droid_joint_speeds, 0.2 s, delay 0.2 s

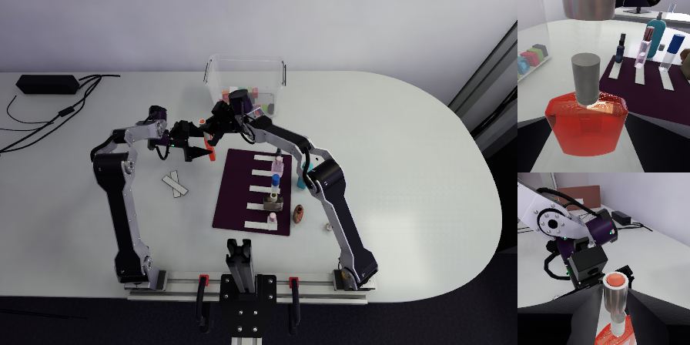R joints 36 134 104 1 -29 -15, 461 154 174, 32 85 -42, 93 -36 0, 22. L joints 3 132 86 -25 58 69, 465 160 67, 20 -84 -50, -97 -22 -2, 71. Camera -135 -35 884, 50 1 -86, 0 -100 -1

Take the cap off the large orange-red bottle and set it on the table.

[0.00, -0.03, 0.00, -0.02, 0.02, 0.01, 1.00, 0.00, 0.00, 0.04, -0.03, 0.00, -0.01, 0.60]
